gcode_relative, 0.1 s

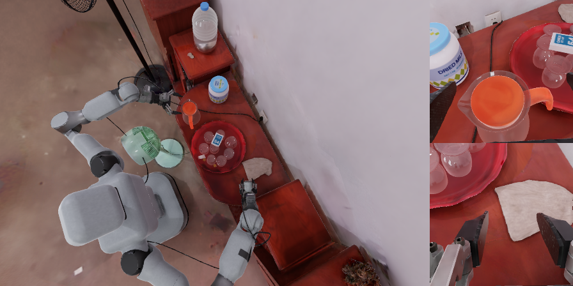R 599 -112 180, 36 53 -77, 91 -38 16, 50. L 429 432 262, 76 -34 -55, -42 -91 -1, 100. Camera 397 -95 1366, 10 21 -97, 91 -41 0

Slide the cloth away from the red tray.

T1 G91 G1 X10.8 Y11.4 Z-22.3 A-1.8 B1.1 C2.9 S49.5
